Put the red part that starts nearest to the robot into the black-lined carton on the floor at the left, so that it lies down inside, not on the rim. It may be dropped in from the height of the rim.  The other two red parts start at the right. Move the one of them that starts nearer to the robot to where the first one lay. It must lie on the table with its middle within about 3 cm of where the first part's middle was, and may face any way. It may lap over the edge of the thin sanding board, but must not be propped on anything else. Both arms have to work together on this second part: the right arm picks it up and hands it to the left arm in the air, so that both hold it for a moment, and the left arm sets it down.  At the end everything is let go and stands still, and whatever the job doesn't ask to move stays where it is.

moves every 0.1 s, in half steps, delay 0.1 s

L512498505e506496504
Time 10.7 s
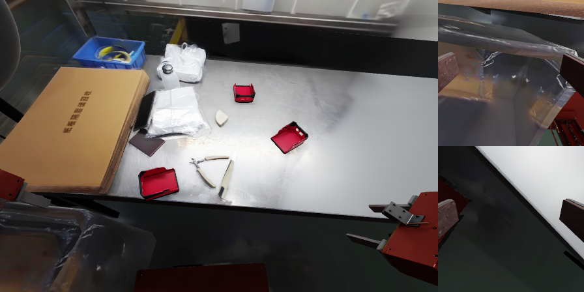C558 R594612266493597524576489564094e637591239 L390613274501600499600499507094e368587242

L545492518502498498500e519486517
L587488534502496496500e537472532
L620484540502494498500e552458542
L642478539504490498500e566446547
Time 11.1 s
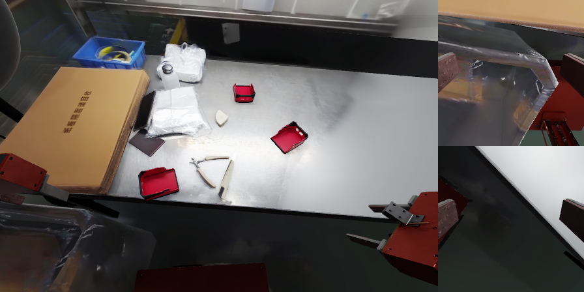C558 R594612266493597524576489564094e637591239 L406611280503600500599497512094e375582247

L655476533506488500500e574436547
L653476523508486504500e578428542
L641480514510484506500e579426534
L624484508512484507500e575430525
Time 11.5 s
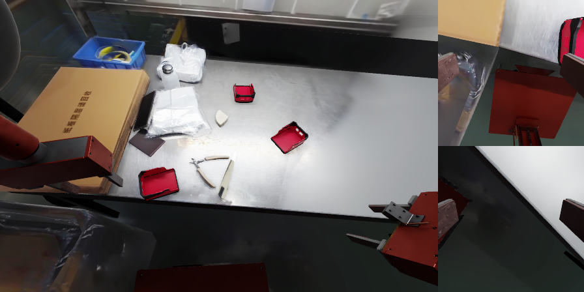C558 R594612266493597524576489564094e637591239 L439608286501600505597498524094e389569255

L600488505514486507500e563438515
L572490503512488505500e550452508
L540494502506494502500e530470503
L514496503e512486501
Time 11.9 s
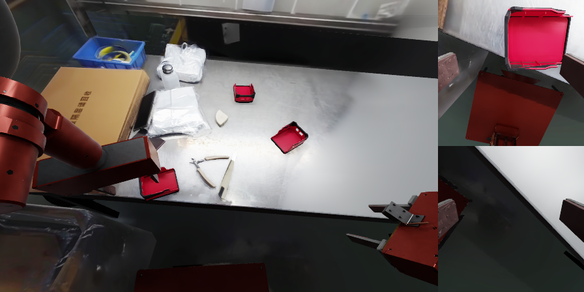C558 R594612266493597524576489564094e637591239 L455607286497599512595499533094e400560258

L502496500
hold
hold
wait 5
L494508504500500502460
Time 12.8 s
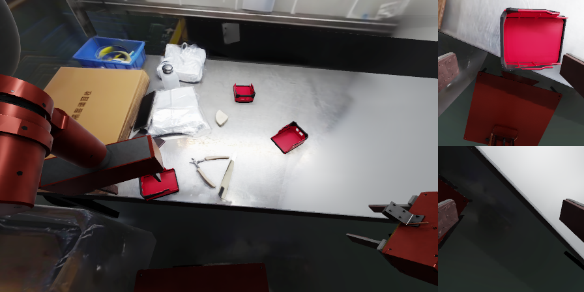C558 R594612266493597524576489564094e637591239 L455606286497599512594499533094e401560258

L488518505500500502460
L488520503502500500460e502544494
L490522504500500500473e508554492
L494526502498500500486
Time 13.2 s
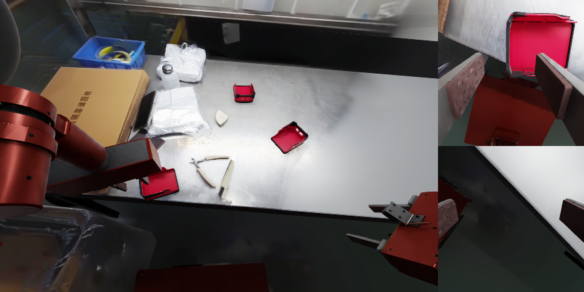C558 R594612266493597524576489564094e637591239 L453610287496599512595500533037e401565257

L496524502500500500495
L498514500e514538491
L498512500e523544489
L500518500
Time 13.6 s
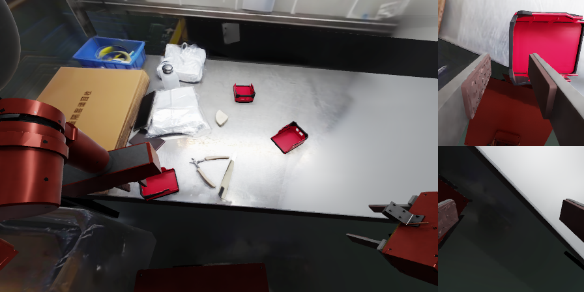C558 R594612266493597524576489564094e637591239 L452614287496599513594500533033e402572256

L500516500
L500514500
L500514502e512526491
L500514502e516528491
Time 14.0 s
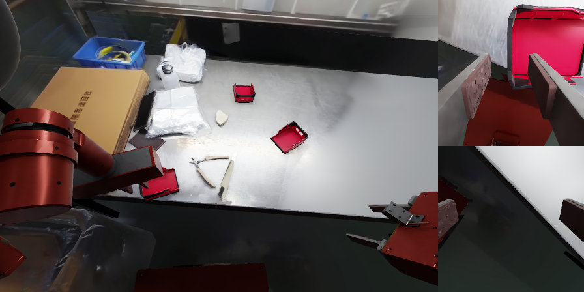C558 R594612266493597524576489564094e637591239 L452617288496599513595500533033e403575255

L502512498
L500510500
L500510500
L500508500
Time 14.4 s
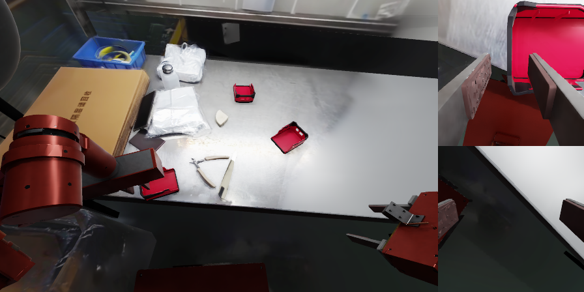C558 R594612266493597524576489564094e637591239 L452620288496599512594500533033e405579253

L500508502
L500508502e508514494
L500506500e508516494
L500506498
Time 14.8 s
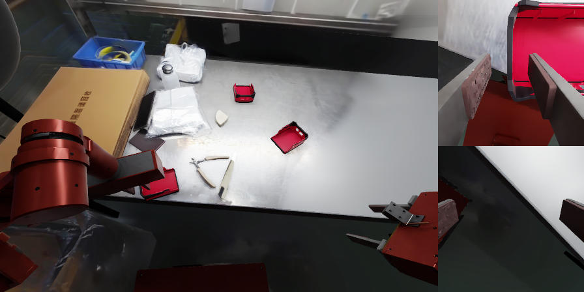C558 R594612266493597524576489564094e637591239 L452621288496599513594500533033e405580253

L500504500
L500504500
L500504500
L500506500
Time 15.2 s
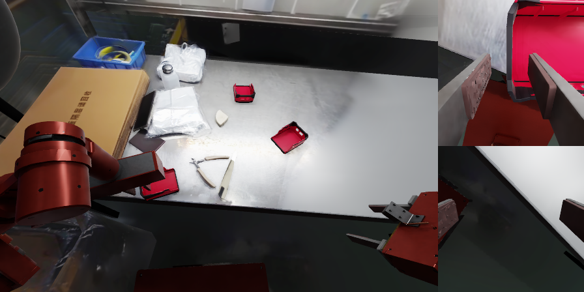C558 R594612266493597524576489564094e637591239 L452622288496599512594500533033e405581252

L500506500
L500504500
L500504502
L500504502
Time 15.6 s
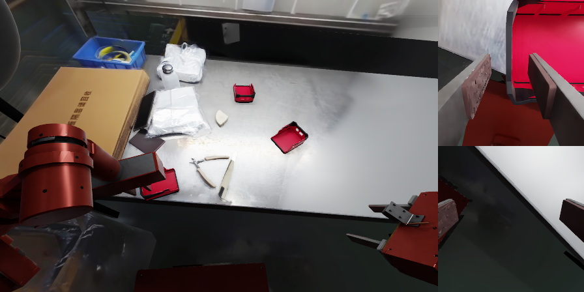C558 R594612266493597524576489564094e637591239 L452623288496599513594500533033e405582252

L500504500
L500506500
L500506500
hold
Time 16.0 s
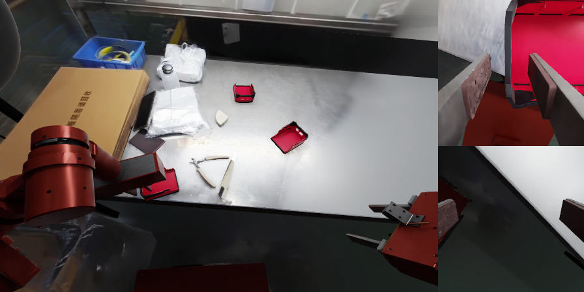C558 R594612266493597524576489564094e637591239 L452624288496599513594500533033e405582252

hold
hold
hold
L500500500500500500467
L500500500500500500467
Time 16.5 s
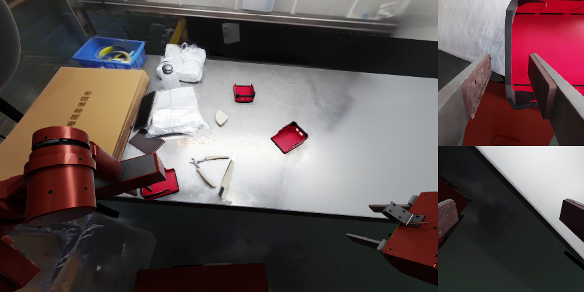C558 R594612266493597524576489564094e637591239 L452624288496599513594500533016e405582252

L500500500500500500485
hold
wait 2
L500488500
L500476500
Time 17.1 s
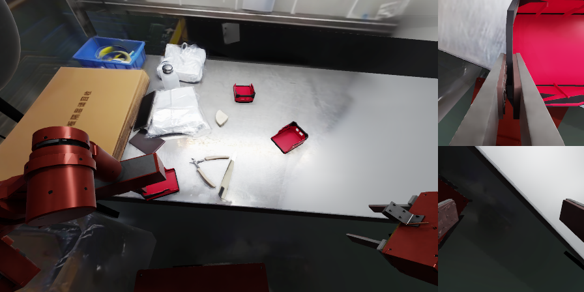C558 R594612266493597524576489564094e637591239 L452624288495599512594500533004e405582252

L498472502
L500472500
L502472500
L502472500
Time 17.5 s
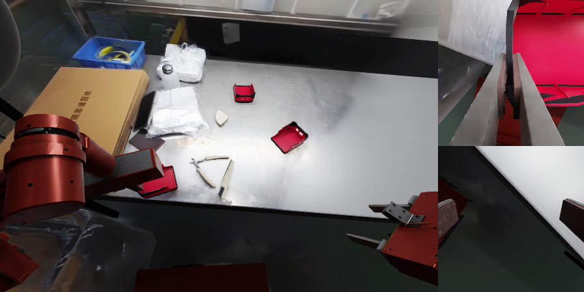C558 R594612266493597524576489564094e637591239 L452617288496599513595500532004e406579253

L500478500
L500478500
L500474500
L500472500
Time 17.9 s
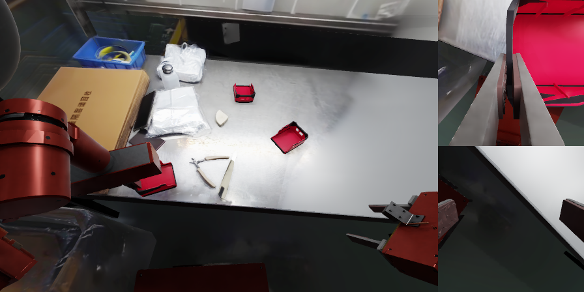C558 R594612266493597524576489564094e637591239 L452612288496599513595500532004e407575254

L500472500
L500472500
L500472500
L500480500
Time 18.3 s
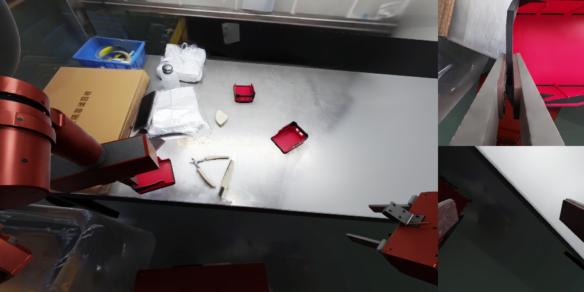C558 R594612266493597524576489564094e637591239 L452606288496599513595500532004e408572255

L500492500
hold
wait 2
L492506496496502500497e494504500
L469516483484504497497e474512499
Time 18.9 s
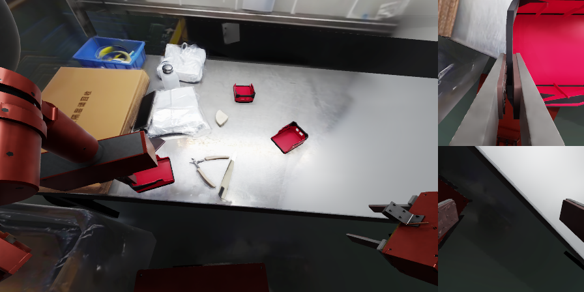C558 R594612266493597524576489564094e637591239 L451605288496599512595500532004e406572255

L440526463470504493497e450524496
L414532446460508488497e428534491
L399530433455512484497e415540484
L389520425455514478497e405540476
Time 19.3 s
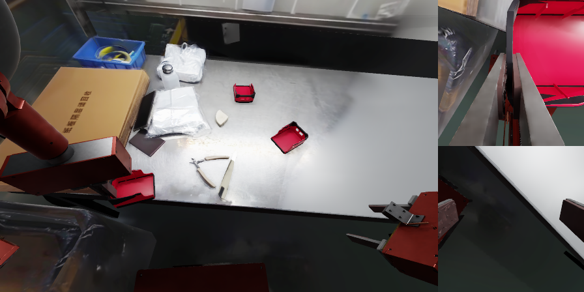C558 R594612266493597524576489564094e637591239 L434611276504598483597500525004e393577253

L386508421459516472497e397538467
L388498421465516468497e400534459
L393488425473516467497e406528456
L403482431481516469497e416520454
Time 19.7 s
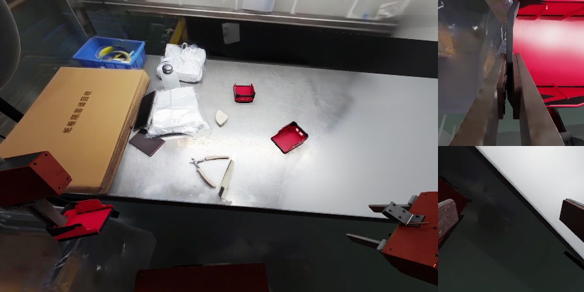C558 R594612266493597524576489564094e637591239 L407610258524586455597479513004e372584245

L419482442489514473497e432514459
L438484455493510480497e449510468
L465490474496506490497e471504481
L488498491e490502494
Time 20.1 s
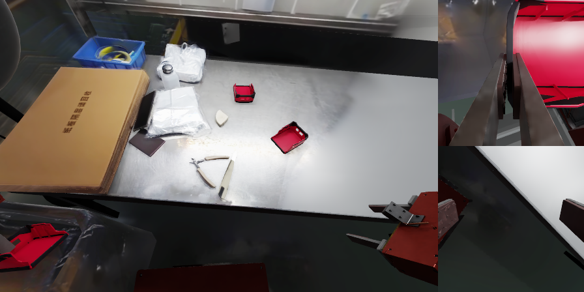C558 R594612266493597524576489564094e637591239 L396607250531580449594468508004e362587239

hold
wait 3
L480512499504494504497e487504487
L426542497511484521497e454514460
L360566490518474541497e423516430
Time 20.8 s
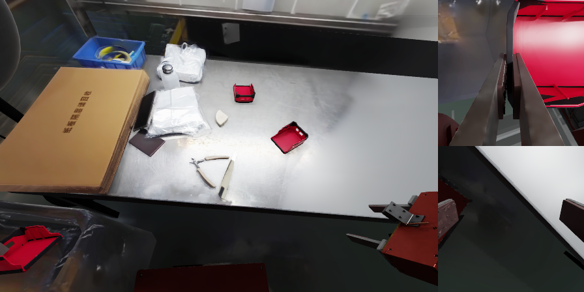C558 R594612266493597524576489564094e637591239 L389612249528584454596474511004e356587233

L315564476522470555497e408510408
L304540461519474561497e410496402
L330512458516482555497e428486417
L391498471510490537497e456486446
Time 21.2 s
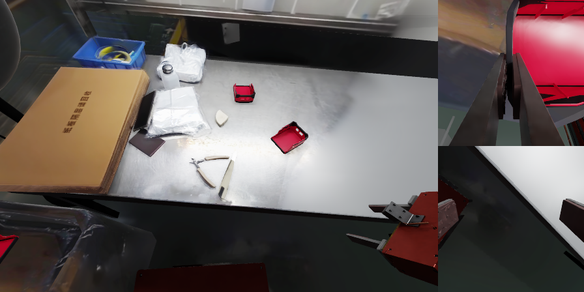C558 R594612266493597524576489564094e637591239 L348620242494596472595514529004e340588217

L460496488503498514497e485494479
L494498498
hold
hold
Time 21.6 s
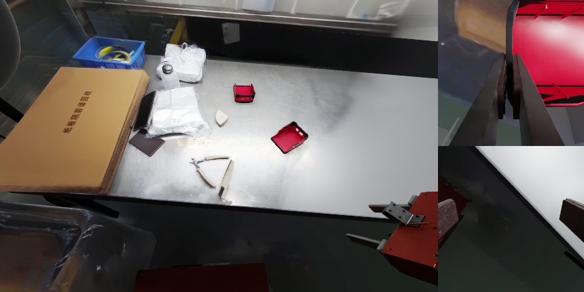C558 R594612266493597524576489564094e637591239 L345620241491596473594517529004e337587213

hold
L500500500500500500540
L500500500500500500540
L500500500500500500540
L500500500500500500533
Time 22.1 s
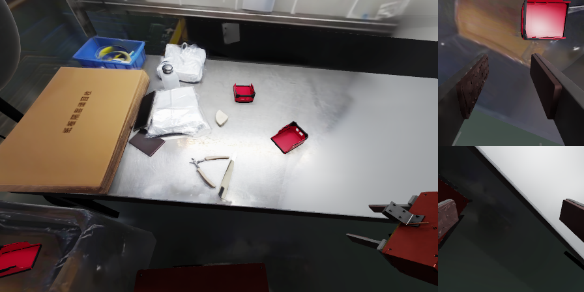C558 R594612266493597524576489564094e637591239 L345620241491596473594517529054e337587213

L500500500500500500516
hold
hold
hold
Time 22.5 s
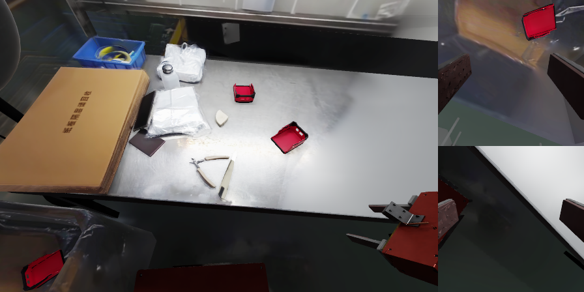C558 R594612266493597524576489564094e637591239 L345620241491596472594517529070e337587214

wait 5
L515498517504502496500e508502510
L555490565519510489500e528506539
L607472621537522480500e557504575
L651438657549530474500e581492604
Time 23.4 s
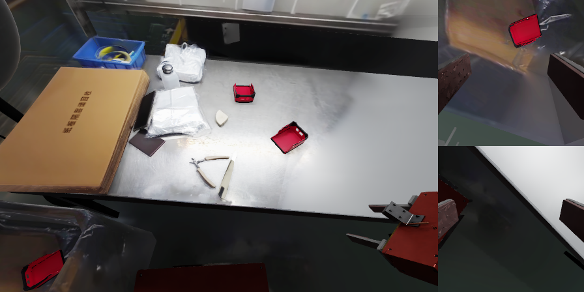C558 R594612266493597524576489564094e637591239 L357618255498599487597505523070e345586222

L683398663555536473500e601470617
L695366647557540475500e611448613
L685354615553538478500e608436595
L653368573543532484500e589438570
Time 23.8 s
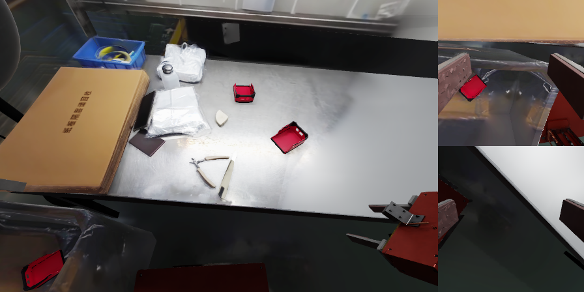C558 R594612266493597524576489564094e637591239 L401588288520594528598482489070e365579244

L594414536526520491500e556456539
L536468512510508496500e521484513
L506494500
hold
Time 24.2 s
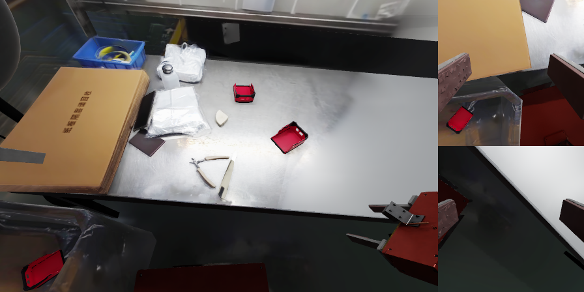C558 R594612266493597524576489564094e636591239 L409581291525591535596481481070e373573250

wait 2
R494498506500500502500e498502500
R475496525503498512500e494504502
R452490552507498522500e490510500
R436484575511498529500e486512503
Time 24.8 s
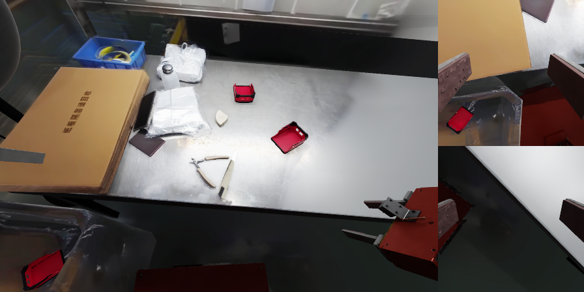C558 R588611272485595526576494565094e635592239 L409581291525591535596481481070e373573250

R431480597515498533500e482516503
R437476617518502535500e478520501
R448474632520504535500e476522501
R466478641523508531500e474522501
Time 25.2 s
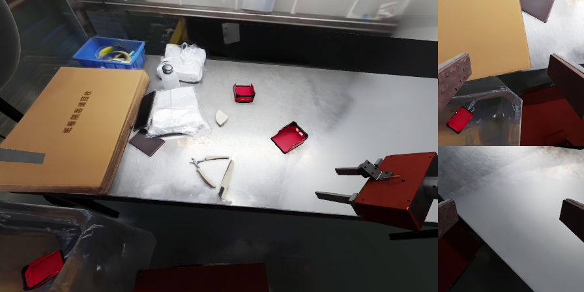C558 R575605297461584539576505565094e631596240 L409581291525591535596481481070e373573250

R485486643525512525500e474522499
R504498636525514517500e474522499
R518508625522514511500e476520499
R525516607520514507500e478518499
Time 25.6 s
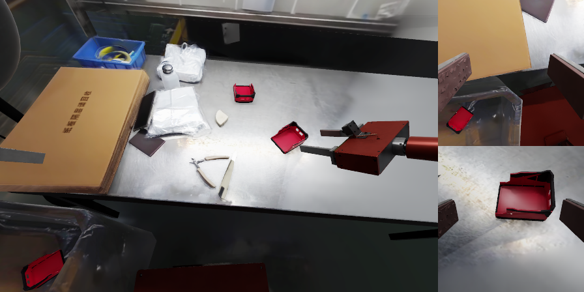C558 R576605330455567559582504557094e625600240 L409580291525591535596481481070e373573250

R528520585516512503500e482516495
R523520559510508500500e486510497
R515514533506506500500e492506498
R506506510e498504498
